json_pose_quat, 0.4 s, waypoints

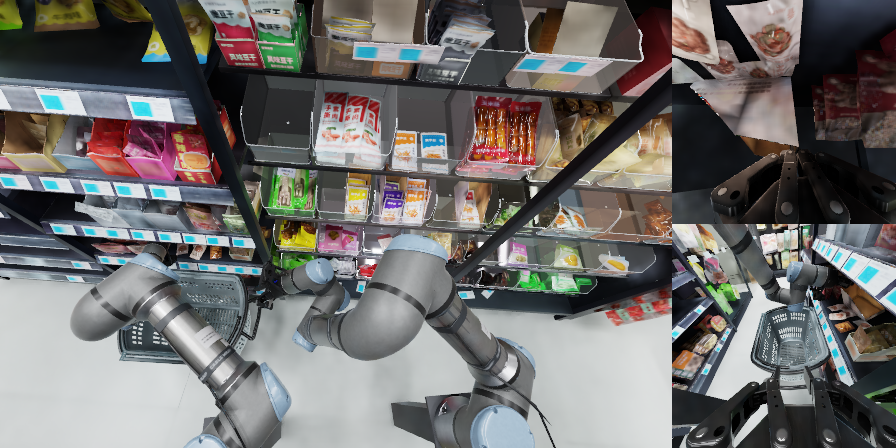R 426 283 655, 2 75 -66, 99 -12 -12, 40. L 791 691 580, 95 6 -32, -6 100 0, 1. Camera 110 67 1629, 52 -8 -85, -8 -100 4
{"right": {"position": [0.426, 0.283, 0.655], "rotation": [0.311, -0.698, -0.584, -0.272], "gripper": 0.040}, "left": {"position": [0.791, 0.691, 0.580], "rotation": [0.584, -0.026, 0.811, 0.019], "gripper": 0.001}}

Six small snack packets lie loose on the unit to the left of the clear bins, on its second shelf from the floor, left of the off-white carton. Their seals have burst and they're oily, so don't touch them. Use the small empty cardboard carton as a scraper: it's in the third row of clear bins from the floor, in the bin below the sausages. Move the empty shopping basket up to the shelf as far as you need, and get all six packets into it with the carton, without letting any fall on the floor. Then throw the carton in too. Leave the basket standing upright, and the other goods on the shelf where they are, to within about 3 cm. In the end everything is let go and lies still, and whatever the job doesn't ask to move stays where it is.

{"left": {"position": [0.785, 0.694, 0.582], "rotation": [0.583, -0.026, 0.812, 0.019], "gripper": 0.000}}
